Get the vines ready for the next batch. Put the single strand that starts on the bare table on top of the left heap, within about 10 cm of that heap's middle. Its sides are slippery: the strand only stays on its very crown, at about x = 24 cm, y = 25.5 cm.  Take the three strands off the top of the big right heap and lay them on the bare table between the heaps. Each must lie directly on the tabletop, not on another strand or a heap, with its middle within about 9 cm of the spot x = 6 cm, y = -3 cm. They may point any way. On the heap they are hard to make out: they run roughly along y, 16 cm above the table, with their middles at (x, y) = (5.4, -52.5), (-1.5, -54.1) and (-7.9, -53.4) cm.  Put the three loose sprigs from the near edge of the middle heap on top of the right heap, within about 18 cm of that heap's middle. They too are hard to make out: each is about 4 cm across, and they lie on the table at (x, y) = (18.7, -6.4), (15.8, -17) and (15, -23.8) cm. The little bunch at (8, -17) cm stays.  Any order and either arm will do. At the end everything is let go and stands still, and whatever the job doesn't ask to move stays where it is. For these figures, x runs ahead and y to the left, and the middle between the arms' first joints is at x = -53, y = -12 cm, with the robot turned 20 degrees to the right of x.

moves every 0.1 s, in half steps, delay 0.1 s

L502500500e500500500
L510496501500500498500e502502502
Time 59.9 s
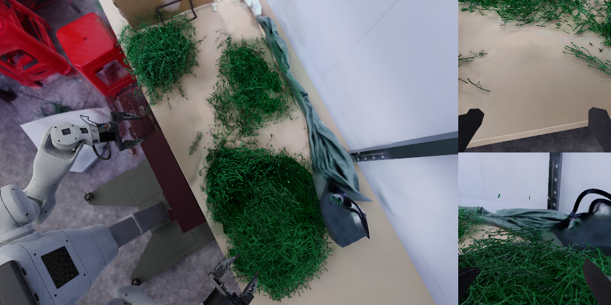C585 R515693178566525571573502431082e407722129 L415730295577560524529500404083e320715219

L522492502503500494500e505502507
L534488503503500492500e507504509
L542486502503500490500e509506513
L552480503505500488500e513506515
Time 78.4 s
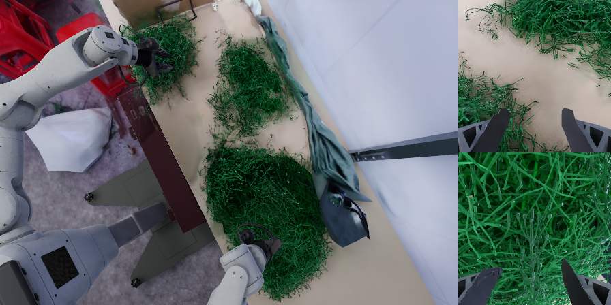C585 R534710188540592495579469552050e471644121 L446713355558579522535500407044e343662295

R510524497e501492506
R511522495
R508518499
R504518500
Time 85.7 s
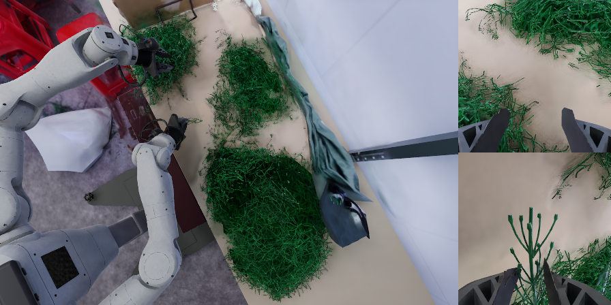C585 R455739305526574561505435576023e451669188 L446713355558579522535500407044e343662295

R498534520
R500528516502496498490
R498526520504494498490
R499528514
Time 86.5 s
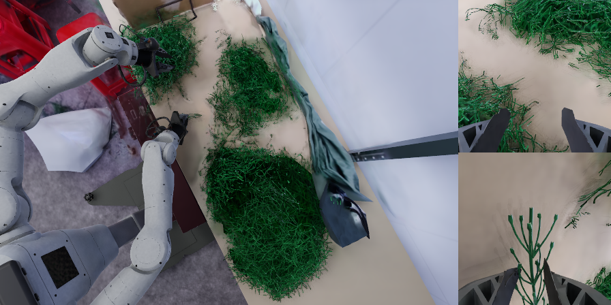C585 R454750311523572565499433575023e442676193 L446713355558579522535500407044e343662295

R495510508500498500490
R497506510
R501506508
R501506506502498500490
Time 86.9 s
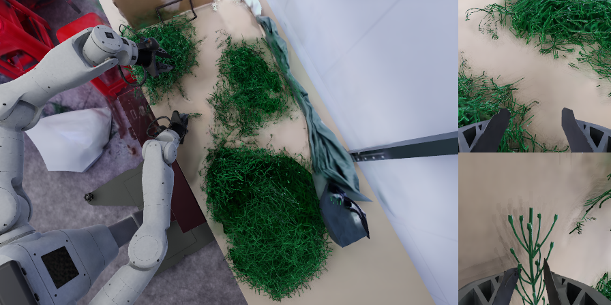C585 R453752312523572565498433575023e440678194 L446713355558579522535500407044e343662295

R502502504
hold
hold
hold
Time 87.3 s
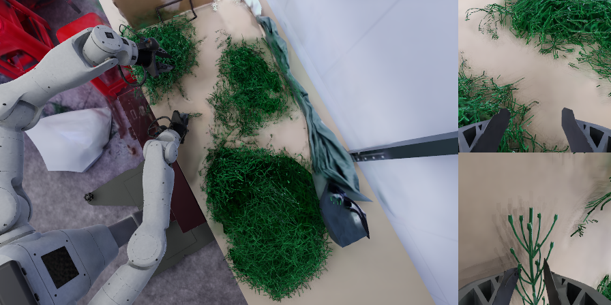C585 R453753313522572566497433574023e439678194 L446713355558579522535500407044e343662295

hold
R500498502500500498514
R500496502500500498514
R500498500500500500511
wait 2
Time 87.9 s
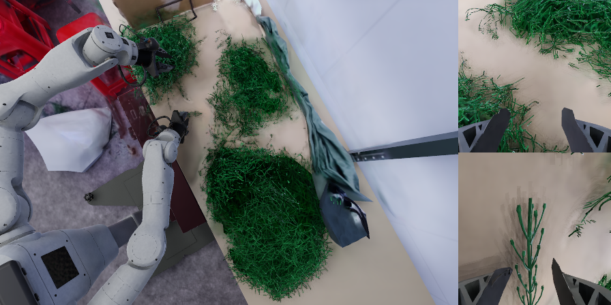C585 R453753313522572566497433574036e440678193 L446713355558579522535500407044e343662295

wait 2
R496480481
R489462465
R493434453500502500500
R493418445498506502500
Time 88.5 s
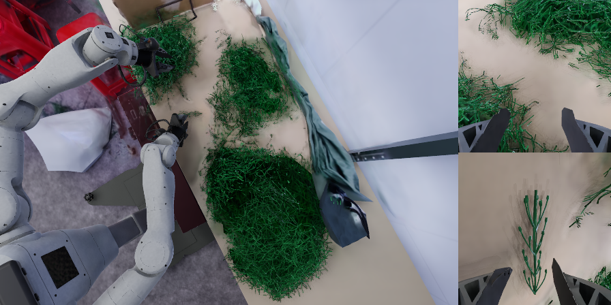C585 R453748307523572565498434575036e447676189 L446713355558579522535500407044e343662295

R509408449496510504500
R519408454496512504500
R529406455496514502500
R531408453494516501500
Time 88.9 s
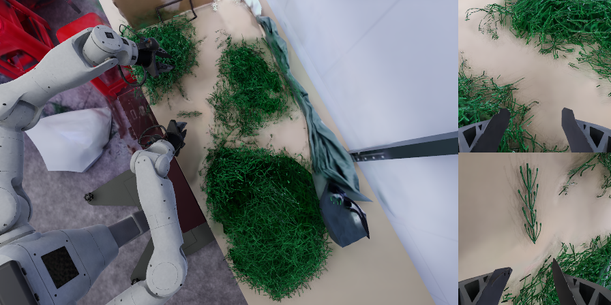C585 R457728294528576558508438578036e459665180 L446713355558579522535500407044e343662295

R537414449494516501500e527460471
R544420446494518503500e525464466
R543440448494516503500
R541452456494512501500
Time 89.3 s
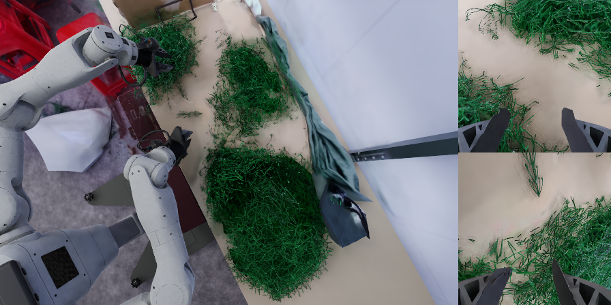C585 R464715284533580550518442580036e464658174 L446713355558579522535500407044e343662295

R539464456494512501500
R543470456496514502500
R547476452496514502500
R547478452496512502500
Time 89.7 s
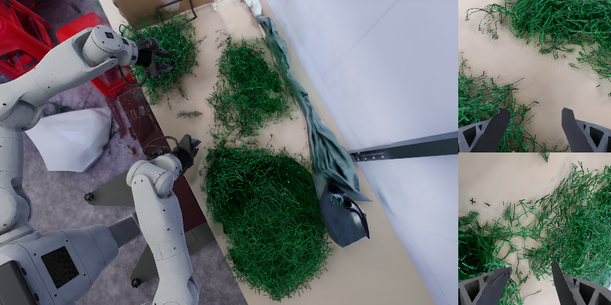C585 R473708274536583543527447580036e467652168 L446713355558579522535500407044e343662295

R547482454496512502500
R549486453494512501500
R549488453494512503500
R549492453494512501500
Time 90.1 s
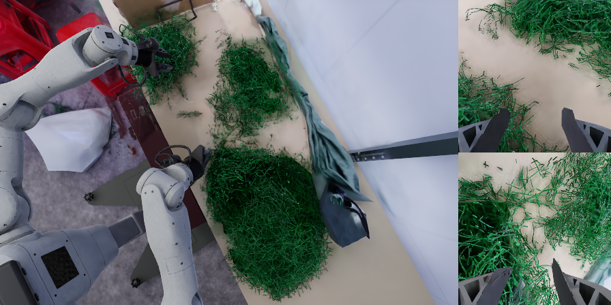C585 R483705264538585536535451580036e470649161 L446713355558579522535500407044e343662295

R551494451494512501500
R551496451496512502500
R553498451496512502500
R551502449494512503500
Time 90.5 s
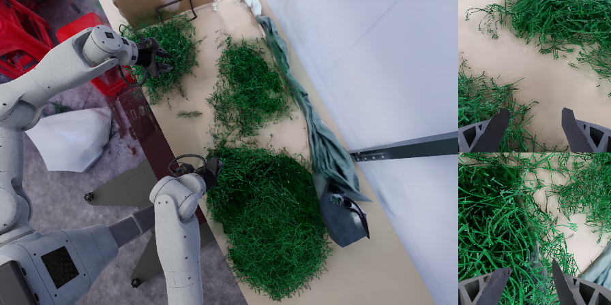C585 R495704252540587529543455578036e472647154 L446713355558579522535500407044e343662295

R551502451494512501500
R553502451494512501500
R553502449494512501500
R553500449494512501500e500480476
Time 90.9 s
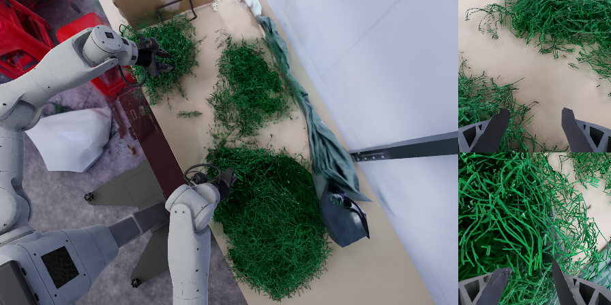C585 R504704243540589522550458576036e473646150 L446713355558579522535500407044e343662295

R553502451494512501500e500478480
R557498449494512499500
R553502449494512501500
R553502449496512504500
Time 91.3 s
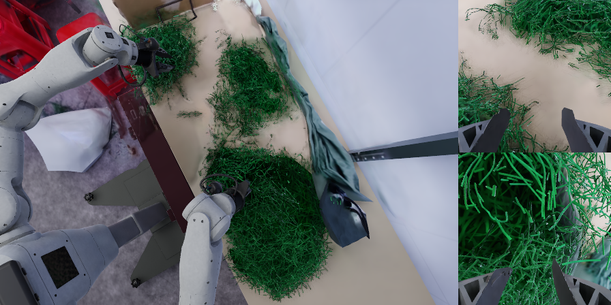C585 R514704233541590515556462574036e473643145 L446713355558579522535500407044e343662295

R553502449496512504500
R549500453494512501500e499484492
R531500471496508500500e498480498
R528498477496506500500
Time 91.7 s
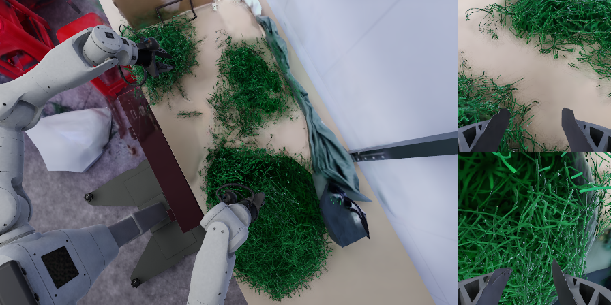C585 R524705223540591508563466570036e473641143 L446713355558579522535500407044e343662295

R526500477496506500500
R524500478498506500500
R520502480
R518502482498504502500
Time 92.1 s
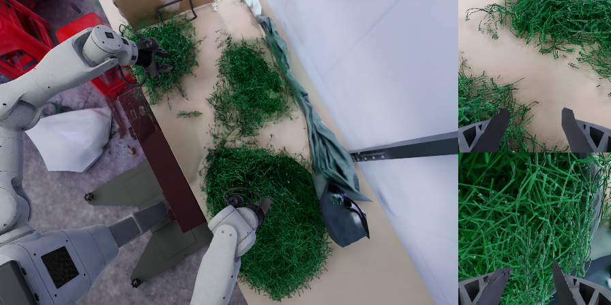C585 R529704219540591505565467568036e473640142 L446713355558579522535500407044e343662295

R513502487e498484504
R511502491e498482504
R513496489498502498500
R511500491
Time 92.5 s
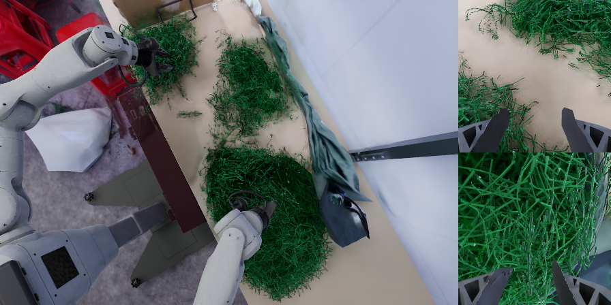C585 R531705217539592504567469568036e472638142 L446713355558579522535500407044e343662295

R511500491498504500500
R509500491
R504500496
hold
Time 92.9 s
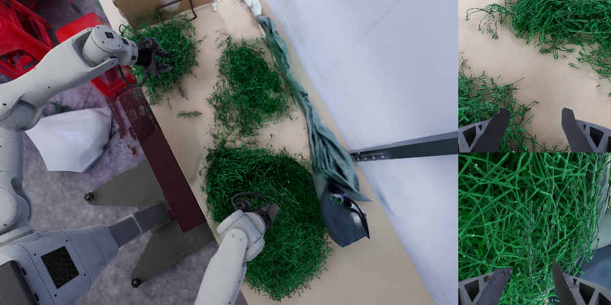C585 R533705215539592502568469566036e472638142 L446713355558579522535500407044e343662295

hold
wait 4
R508520501500500500513
R514536501500500500513
R508532499500500502507
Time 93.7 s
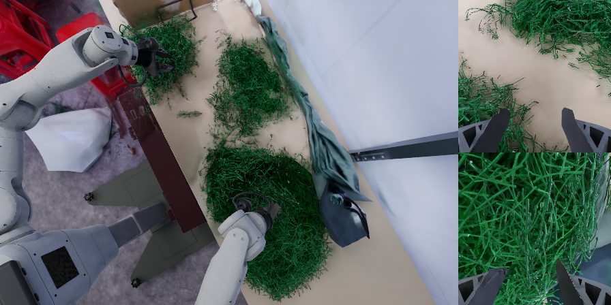C585 R534708215540592502568469566048e472639143 L446713355558579522535500407044e343662295

R508526501
R510526503
R508528501
R506522501
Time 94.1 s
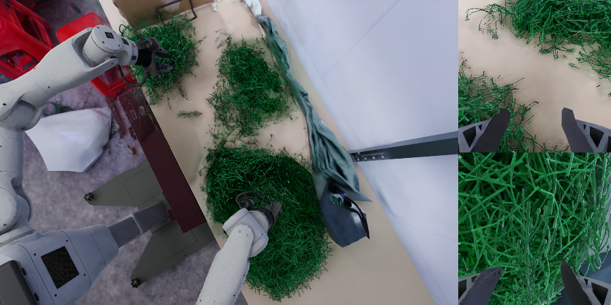C585 R536713215539592503568469567049e473642144 L446713355558579522535500407044e343662295

R504518500
R504516500
R504516500
R504514500
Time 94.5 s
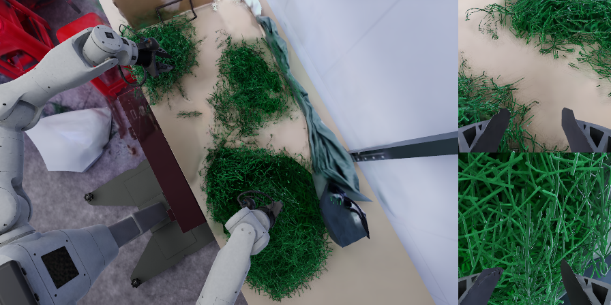C585 R538715215539592503568469566049e473644145 L446713355558579522535500407044e343662295

R504514500
R504512500
R500508500
hold
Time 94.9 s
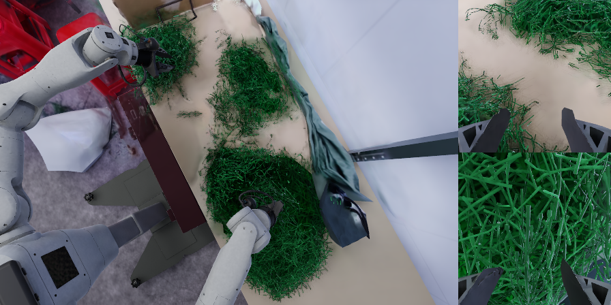C585 R538717215539592503568469566049e473645146 L446713355558579522535500407044e343662295

hold
hold
R500504500500498500460
R500506500500498500460
R500506498500500500465
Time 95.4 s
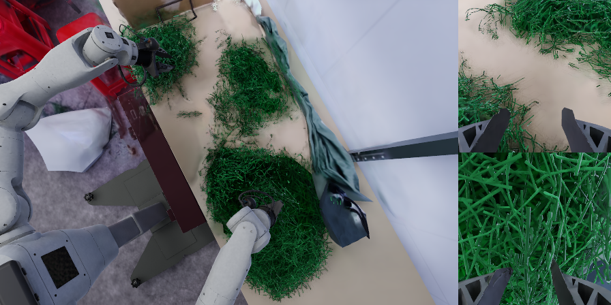C585 R538718216539592503568469567023e473645146 L446713355558579522535500407044e343662295

R500506498500500500478
R500504498500500500478
R500502498498500500478
hold
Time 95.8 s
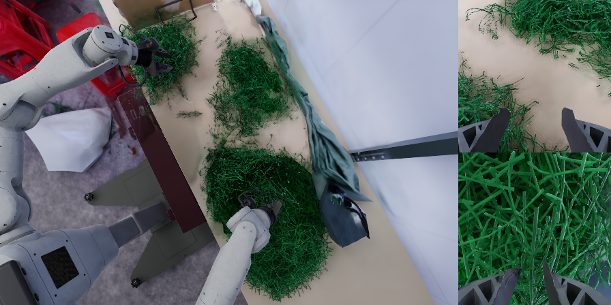C585 R538718215539592503567469567023e473645146 L446713355558579522535500407044e343662295

hold
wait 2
R490476501
R478452500
R458432518504496498490
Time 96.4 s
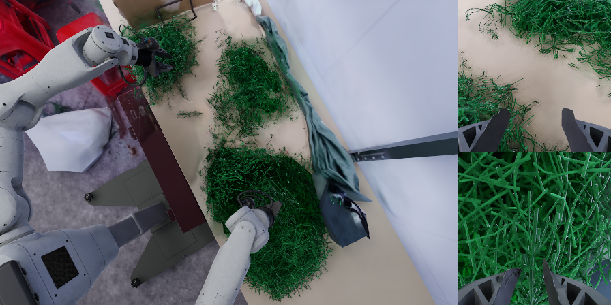C585 R536714215539592501568470567023e473643145 L446713355558579522535500407044e343662295

R441428532504492498490
R437452546504488498490
R445480551506488499490
R444494553504488498490
